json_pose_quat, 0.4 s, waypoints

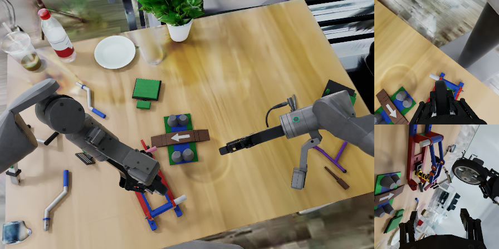R 385 -50 208, -23 85 -46, -51 30 81, 71. L 274 115 241, -21 -57 -79, -90 42 -6, 20. Camera 123 25 878, 43 4 -90, 10 -100 0
{"right": {"position": [0.385, -0.050, 0.208], "rotation": [0.040, -0.289, 0.805, 0.517], "gripper": 0.071}, "left": {"position": [0.274, 0.115, 0.241], "rotation": [0.255, 0.500, -0.804, 0.196], "gripper": 0.020}}

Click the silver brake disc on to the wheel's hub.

{"right": {"position": [0.384, -0.035, 0.209], "rotation": [0.076, -0.456, 0.733, 0.499], "gripper": 0.072}, "left": {"position": [0.275, 0.126, 0.210], "rotation": [0.162, 0.348, -0.920, 0.085], "gripper": 0.000}}
